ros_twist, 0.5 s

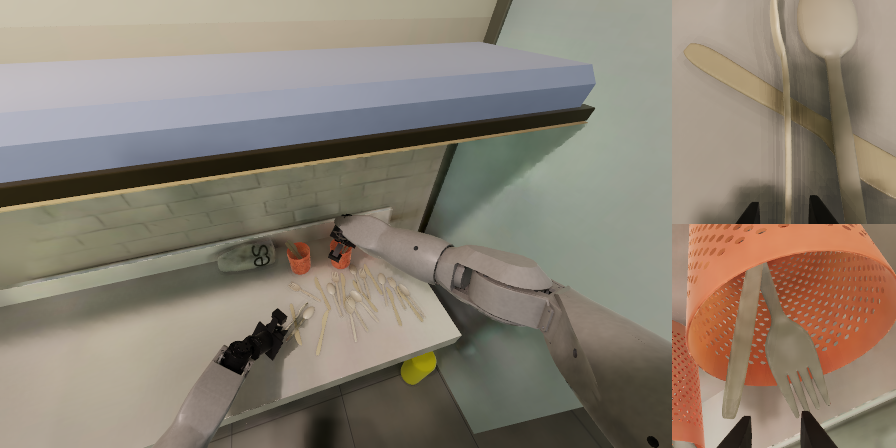R 793 17 151, 53 -5 -85, 41 89 21, 20. L 484 241 23, 61 -37 -70, -60 -79 -9, 20. Base. Camera 157 61 849, 72 0 -70, 0 -100 0

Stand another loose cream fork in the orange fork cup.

right_twist: {linear: {x: 0.000, y: 0.000, z: 0.000}, angular: {x: 0.00, y: 0.00, z: 0.00}}
right_gripper: {position: 0.020}
left_twist: {linear: {x: -0.001, y: 0.000, z: -0.019}, angular: {x: 0.00, y: 0.00, z: 0.00}}
left_gripper: {position: 0.019}
cmd_vel: {linear: {x: 0.000, y: 0.000}, angular: {z: 0.000}}
